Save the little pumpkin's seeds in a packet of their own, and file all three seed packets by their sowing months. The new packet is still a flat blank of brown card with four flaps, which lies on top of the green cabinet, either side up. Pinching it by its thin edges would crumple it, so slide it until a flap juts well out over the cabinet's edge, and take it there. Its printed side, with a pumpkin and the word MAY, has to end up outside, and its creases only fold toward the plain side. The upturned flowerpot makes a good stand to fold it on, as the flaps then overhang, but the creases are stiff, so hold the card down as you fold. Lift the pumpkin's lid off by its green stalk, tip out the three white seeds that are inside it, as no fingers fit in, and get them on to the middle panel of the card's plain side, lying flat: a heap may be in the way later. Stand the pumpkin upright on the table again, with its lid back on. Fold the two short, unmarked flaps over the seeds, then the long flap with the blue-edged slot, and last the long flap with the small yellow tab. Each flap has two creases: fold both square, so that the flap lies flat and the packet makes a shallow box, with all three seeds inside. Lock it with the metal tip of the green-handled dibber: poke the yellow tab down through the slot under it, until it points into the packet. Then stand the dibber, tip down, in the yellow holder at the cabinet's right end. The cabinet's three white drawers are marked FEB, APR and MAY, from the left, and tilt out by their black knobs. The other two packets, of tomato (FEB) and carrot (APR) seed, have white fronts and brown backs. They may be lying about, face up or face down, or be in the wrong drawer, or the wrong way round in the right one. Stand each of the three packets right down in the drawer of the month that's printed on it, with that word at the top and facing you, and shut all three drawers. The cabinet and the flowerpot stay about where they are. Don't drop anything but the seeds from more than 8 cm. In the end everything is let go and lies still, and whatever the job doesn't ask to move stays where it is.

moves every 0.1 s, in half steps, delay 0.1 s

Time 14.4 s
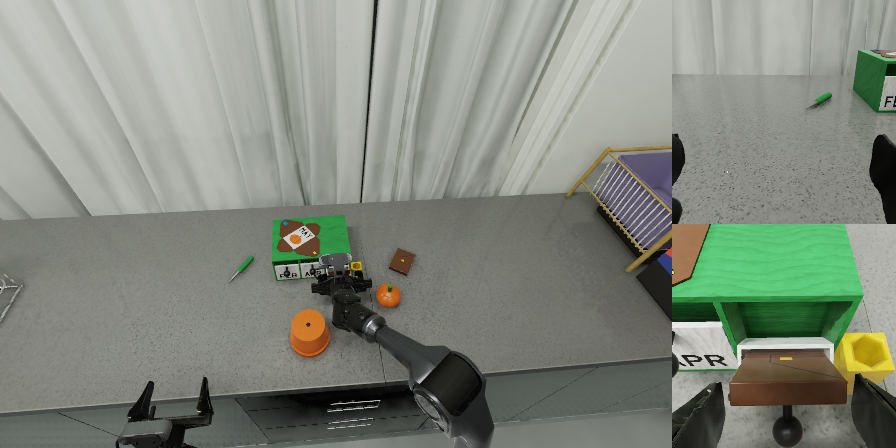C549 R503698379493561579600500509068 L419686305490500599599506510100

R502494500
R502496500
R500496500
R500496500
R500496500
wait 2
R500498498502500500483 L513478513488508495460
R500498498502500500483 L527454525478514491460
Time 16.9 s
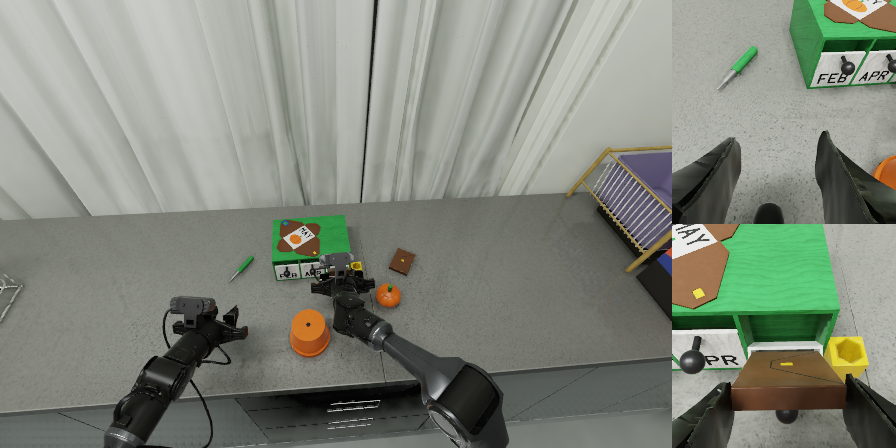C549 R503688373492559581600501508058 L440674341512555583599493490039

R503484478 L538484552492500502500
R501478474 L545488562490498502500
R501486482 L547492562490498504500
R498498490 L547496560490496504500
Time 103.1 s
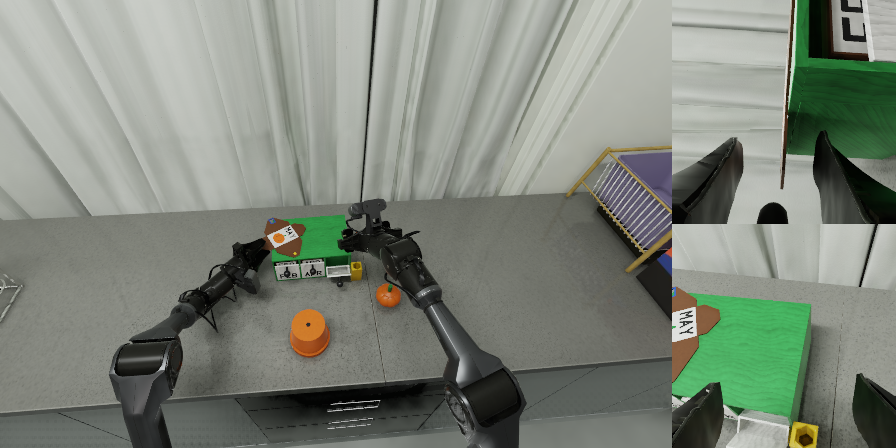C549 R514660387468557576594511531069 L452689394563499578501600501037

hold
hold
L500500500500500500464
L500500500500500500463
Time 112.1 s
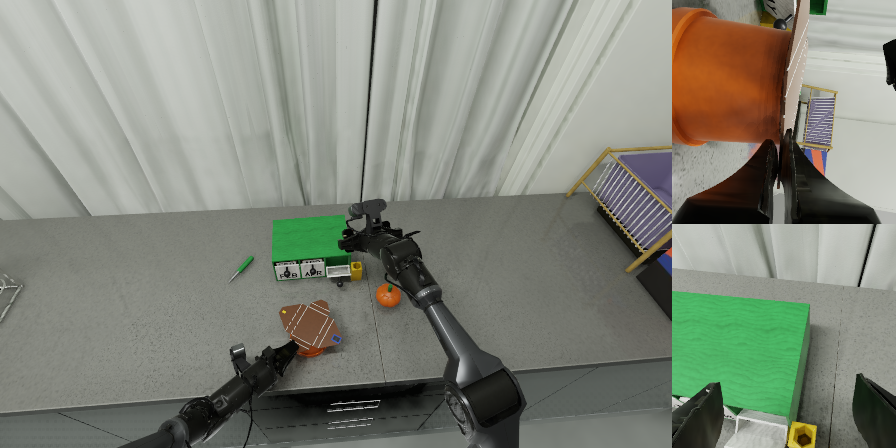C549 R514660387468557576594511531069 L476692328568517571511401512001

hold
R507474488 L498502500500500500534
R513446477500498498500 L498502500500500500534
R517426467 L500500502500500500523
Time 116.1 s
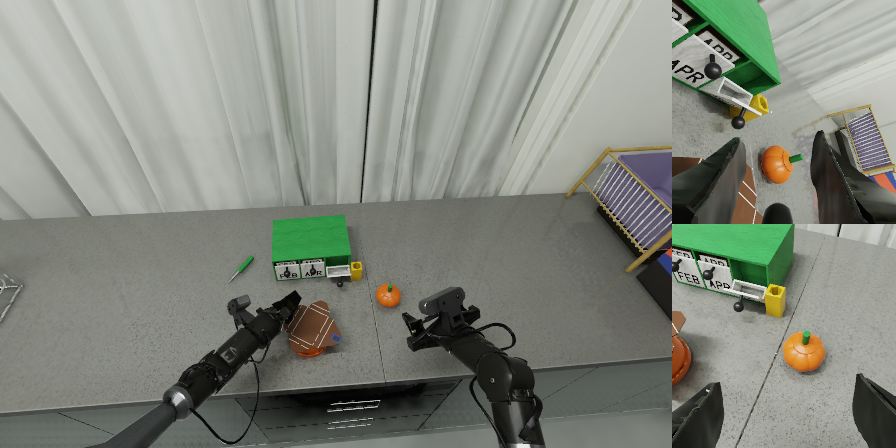C549 R544661334464555576591501542069 L477674350556518581553417482034

L538478542513502531500
L550478544514506535500
L543482532511506529500
L551486528511508533500
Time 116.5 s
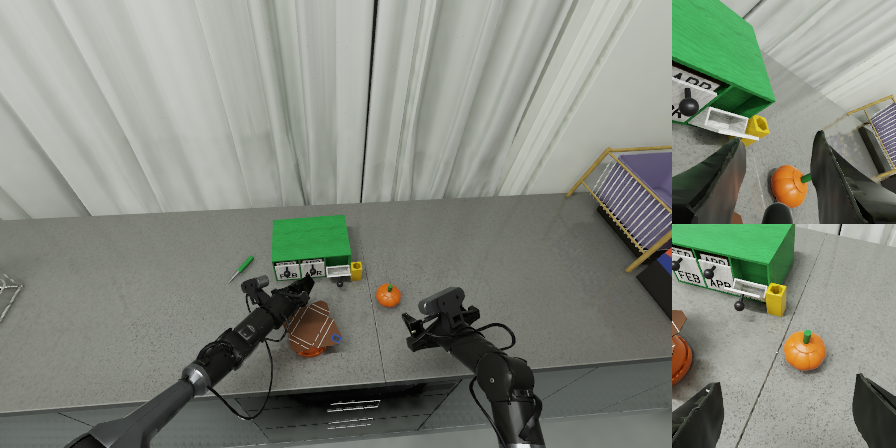C549 R544661334464555575591501542069 L484670358554521582565429475034

L561488531510510536500
L547490520509508528500
L551494516509512530500
L561498517508514536500
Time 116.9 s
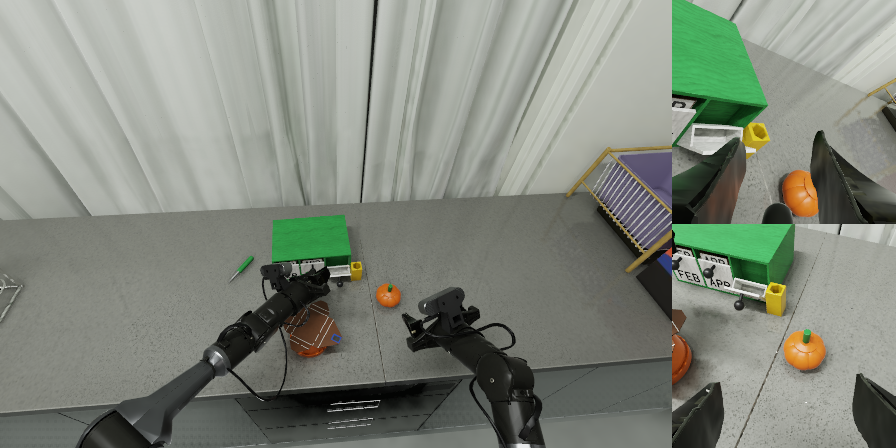C549 R544661334465555575591501542069 L493670364554527580575442469034

L573504517508518542500
L577510513510520546500
L576516505510522546500
L574516501510524546500
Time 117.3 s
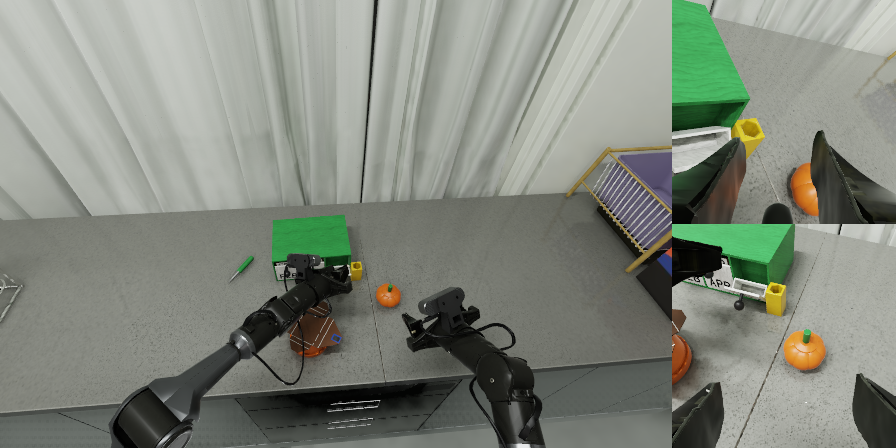C549 R544661334465555575591501542069 L505674369554537575583460461034

L572516493510526544500
L573514485508526542500
L569510477508528536500
L559504475507526530500
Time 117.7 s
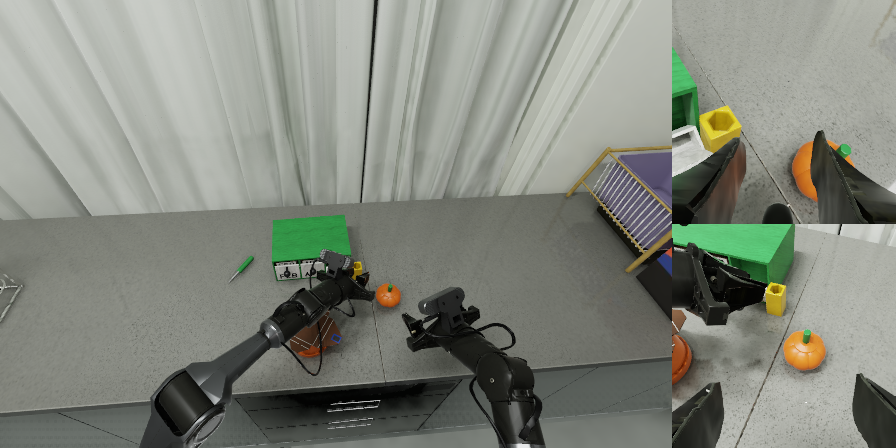C549 R544661334465555575591501542069 L519682369554549568583482447034

L547494474507524524500
L527482479505516514500
L521476479506514510500
L519472479506512508500
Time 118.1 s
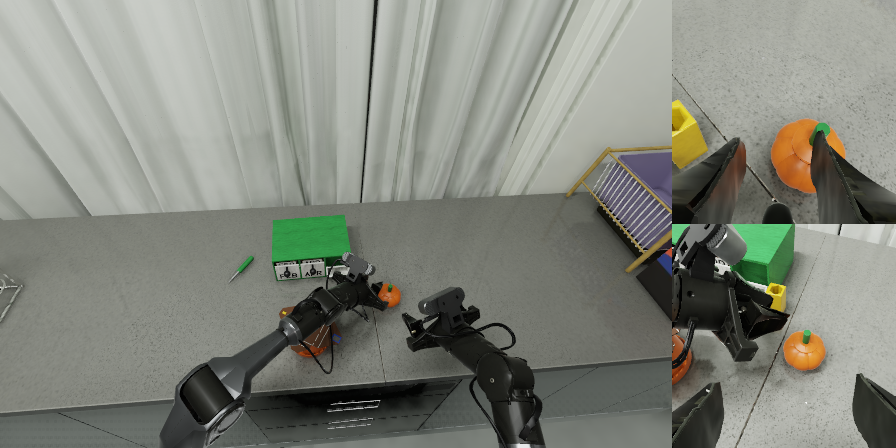C549 R544661334465555575591500542069 L527688367555556562578492438034

L519470477506514508500
L517470477506512506500
L515468477506510504500
L513468479506510504500
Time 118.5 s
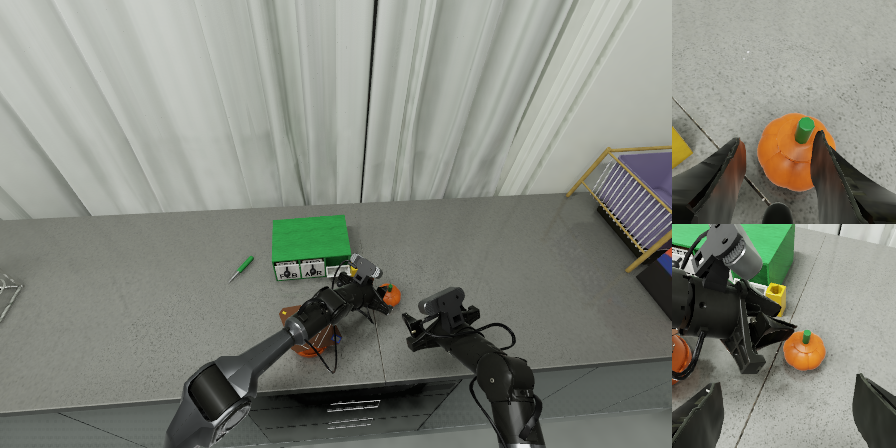C549 R544661334465555575591500542069 L531690366556558559574497433034

L511466478506510504500
L511466480506510504500
L509464482504508502500
L505460484504506500500
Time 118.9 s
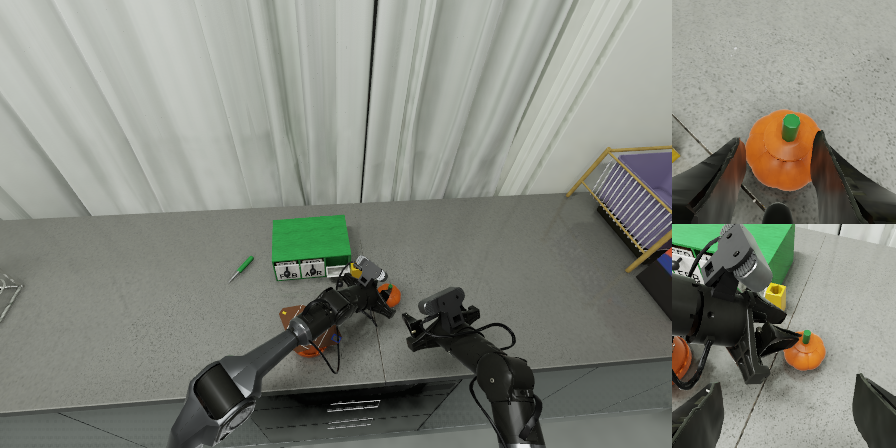C549 R544661334465555575591500542069 L533692365556560557572499430034

L501458484
L499456484
L497456484
L497456486
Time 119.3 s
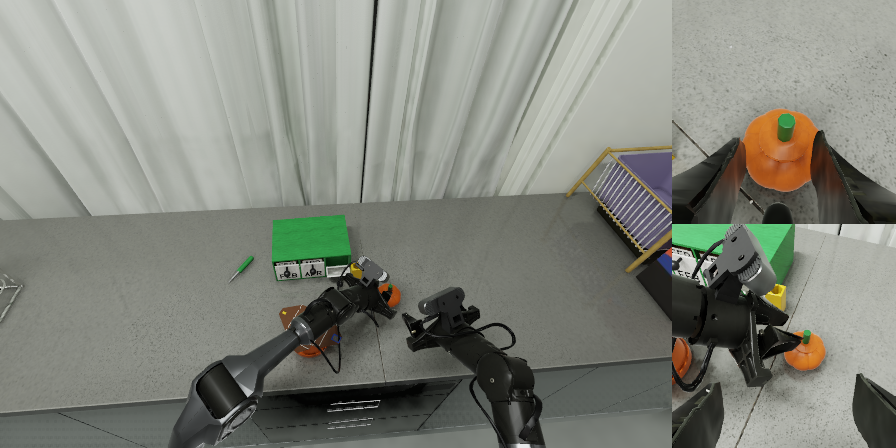C549 R544661334465555575591500542069 L534692364556560556571500429034

L497458488
L498466492
L498480494
L500492498
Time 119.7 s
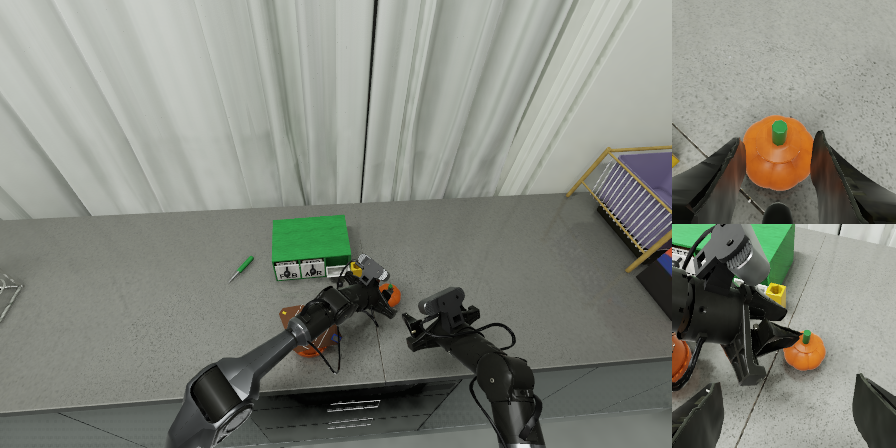C549 R544661334465555575591500542069 L534687363558559557570500429034

hold
hold
hold
L509516512
L517526521
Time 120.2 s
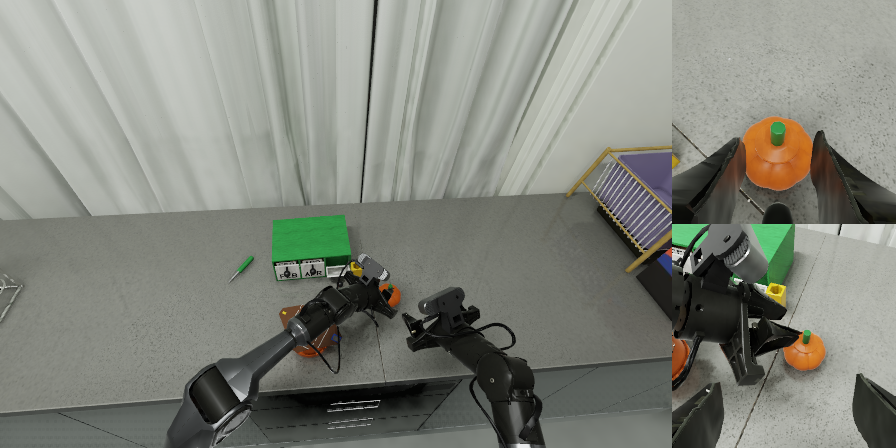C549 R544661334465555575591500542069 L534686363558559557570500429034

L515530521
L515538519
L513534519
L513528519
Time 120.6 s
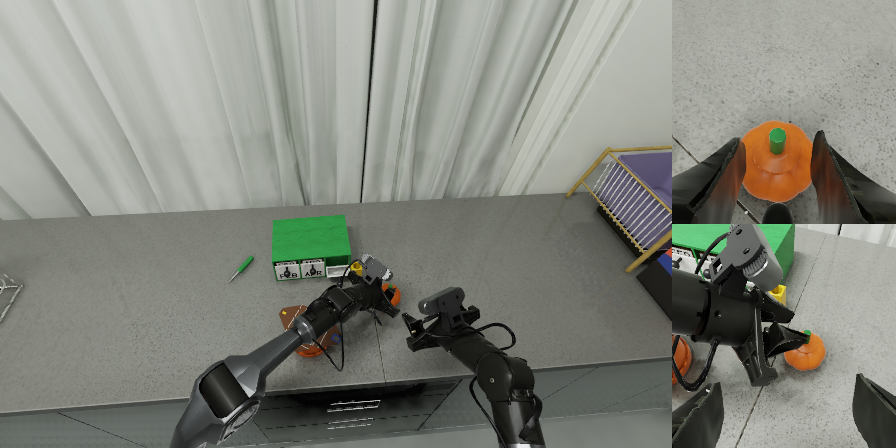C549 R544661334465555575591500542069 L536690365557560556570500428034

L511518517
L509514514
L509514514
L509516514
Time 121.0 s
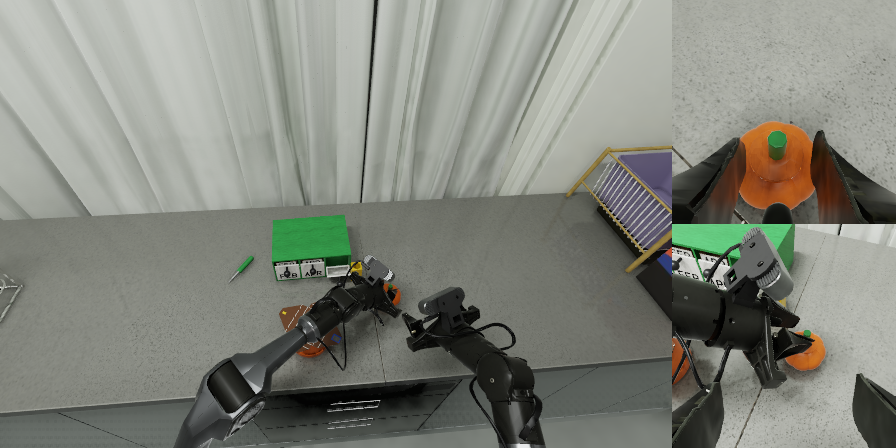C549 R544661334465555575591500542069 L537694366557560556570500428034

L509516514
L509516514
L507510512
L504504508
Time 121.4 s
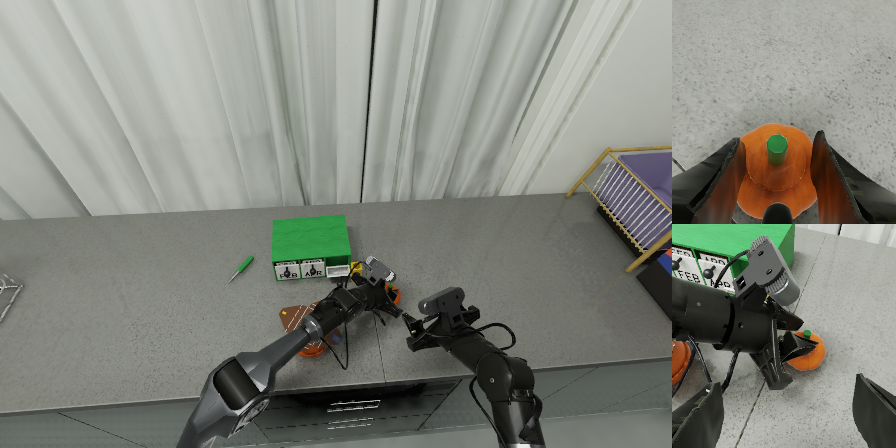C549 R544661334465555575591500542069 L539696367557560556570500428034

L502500508
L502498506
L502500506
L502500506
L502500506
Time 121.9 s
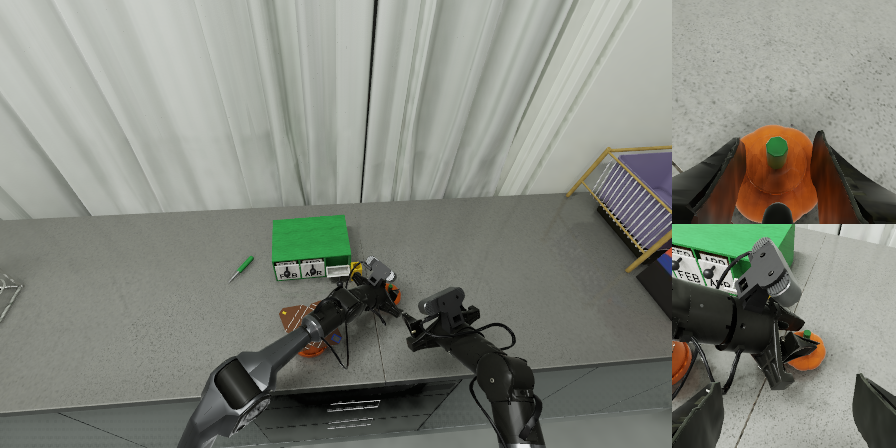C549 R544661334465555575591500542069 L539696368557560556570500428034

L500502504
L498502504
hold
hold
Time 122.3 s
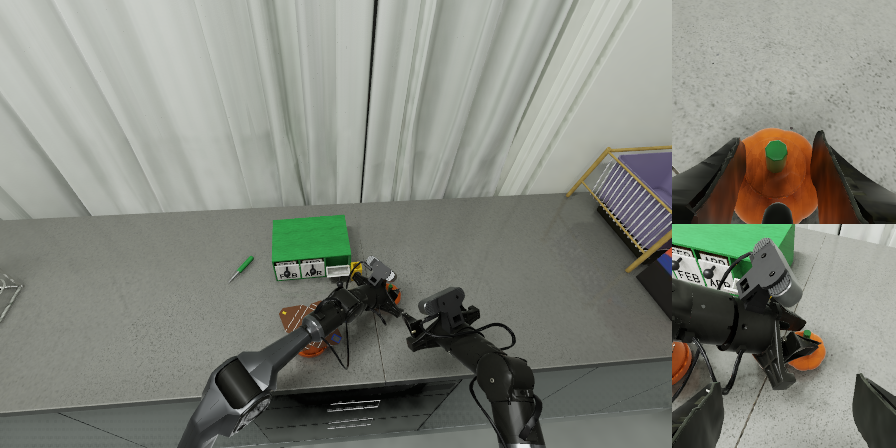C549 R544661334465555575591500542069 L539696368558559556570500428034

hold
R500500500500500500527 L500500500500500500472
R500500500500500500527 L500500500500500500472
R500500500500500500514 L500500500500500500486
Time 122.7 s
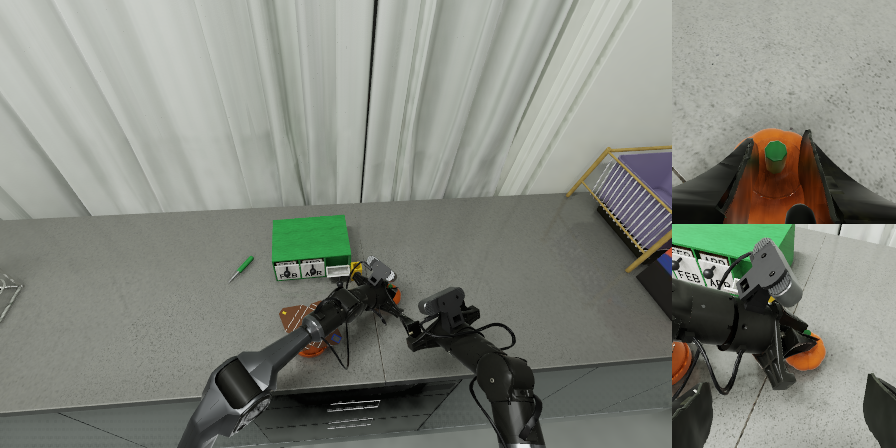C549 R544661334465555575591500542087 L539696368558559556570500428016

hold
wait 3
R513518523500510500500 L498484500
R526536543500520500500 L496466498
R537550560500528500500 L494452498
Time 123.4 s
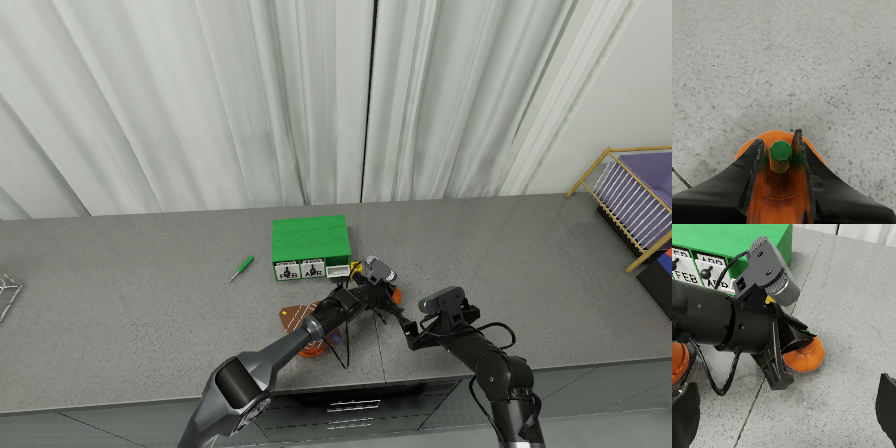C549 R545662335466555576592501540094 L539696368558559557570500428011

R539558564502528500500 L470450497500496502490
R539560564504528498500 L444450498500492502490
R537558562508526496500 L426450501500490502490
R527554557512522497500 L416456504500490502490
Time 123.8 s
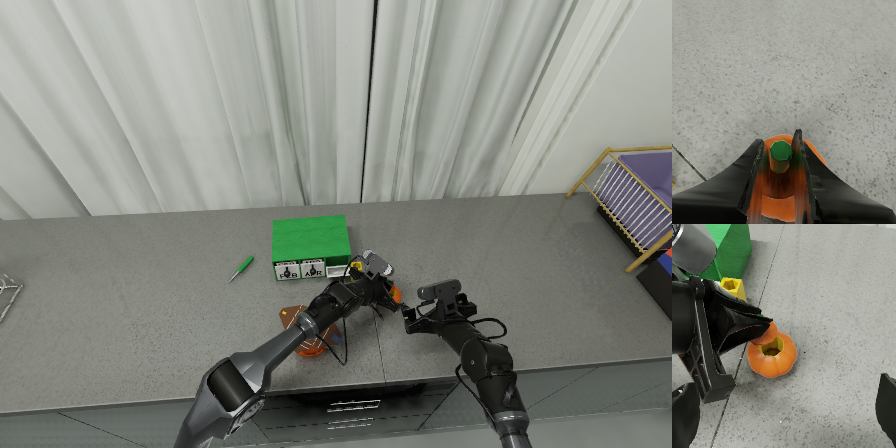C549 R550673346478557579596502526094 L535689368557559558571500430011

R518550553516518495500 L412462502498488502490
R512546549518514495500 L414468500498490502490
R504540540520510497500 L416470500498490502490
R496536534522504495500 L416470498498490502490
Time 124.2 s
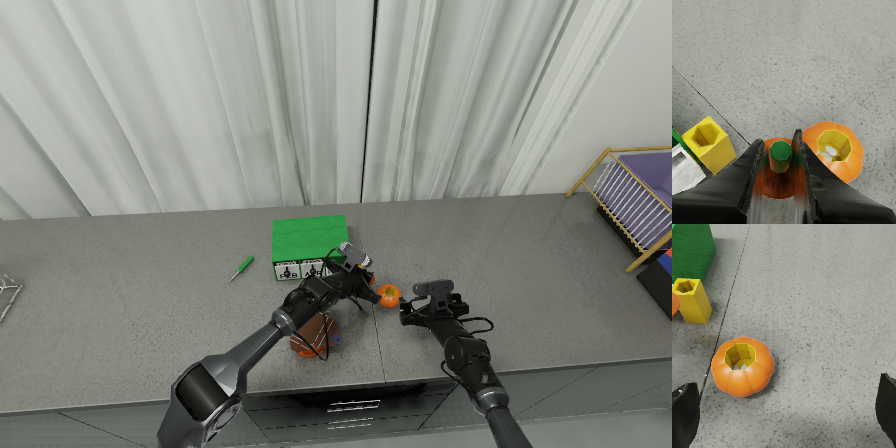C549 R552684354486554583599501516094 L521682369553559561576500434011

R491532530524502495500 L416472498498490502490
R485528523526500497500 L416474498496490502490
R479524517526496499500 L416478498496490504490
R473520511526494499500 L418480498496492504490
